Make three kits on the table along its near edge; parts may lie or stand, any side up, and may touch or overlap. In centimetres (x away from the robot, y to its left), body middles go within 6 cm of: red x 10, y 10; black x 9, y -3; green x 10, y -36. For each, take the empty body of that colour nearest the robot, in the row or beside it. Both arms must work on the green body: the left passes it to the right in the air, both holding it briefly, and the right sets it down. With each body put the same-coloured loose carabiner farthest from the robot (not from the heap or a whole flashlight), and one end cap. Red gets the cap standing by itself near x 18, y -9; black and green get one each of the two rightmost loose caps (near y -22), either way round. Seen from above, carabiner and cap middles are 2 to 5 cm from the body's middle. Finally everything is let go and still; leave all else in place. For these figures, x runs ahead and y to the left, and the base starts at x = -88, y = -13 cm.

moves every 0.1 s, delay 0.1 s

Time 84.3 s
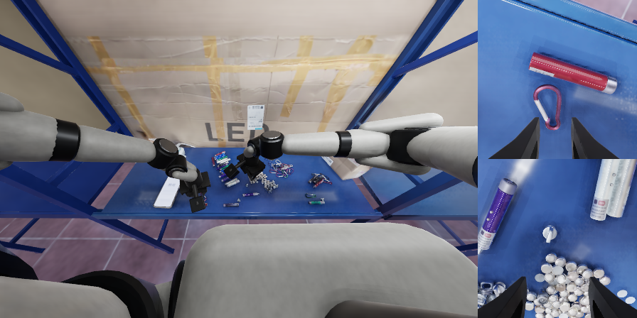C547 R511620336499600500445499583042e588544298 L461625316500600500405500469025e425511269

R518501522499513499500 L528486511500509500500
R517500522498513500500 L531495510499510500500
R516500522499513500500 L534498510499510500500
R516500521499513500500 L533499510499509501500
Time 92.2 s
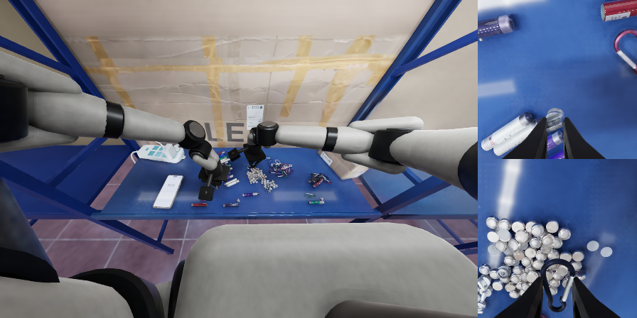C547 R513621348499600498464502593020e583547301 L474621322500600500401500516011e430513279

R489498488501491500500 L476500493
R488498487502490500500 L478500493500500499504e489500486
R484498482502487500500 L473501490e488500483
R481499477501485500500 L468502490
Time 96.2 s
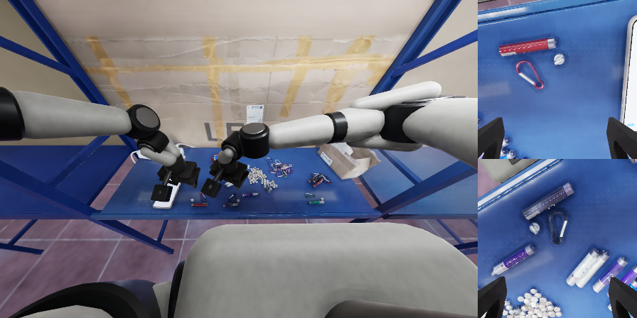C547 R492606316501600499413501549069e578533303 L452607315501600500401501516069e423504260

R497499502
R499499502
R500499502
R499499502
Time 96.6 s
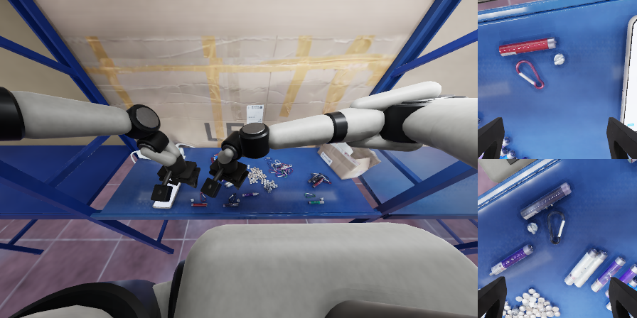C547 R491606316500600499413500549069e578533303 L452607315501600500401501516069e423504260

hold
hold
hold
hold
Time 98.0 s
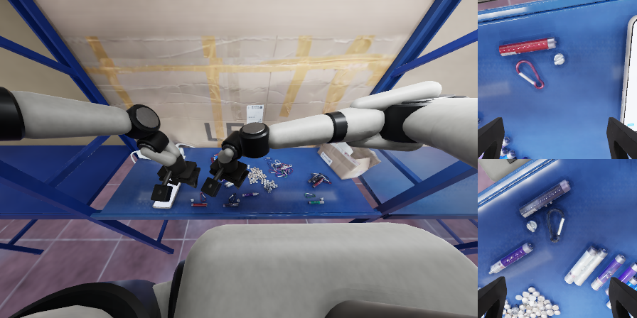C547 R491606317500600499413500549069e578533303 L452607315501600500401501516069e423504259

done
